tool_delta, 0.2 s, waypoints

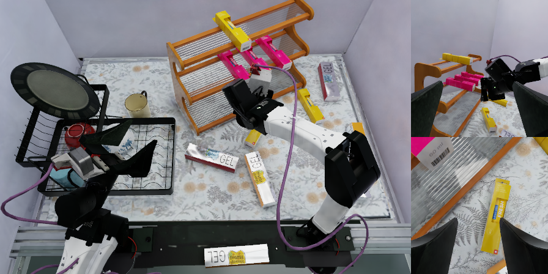R 139 789 574, 25 55 80, 95 1 -31, 56. L -166 579 351, 50 -58 64, 72 -13 -68, 91. Camera 941, -2 86 50, 100 2 0

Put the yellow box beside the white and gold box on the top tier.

R465520515490500502501 L500500500
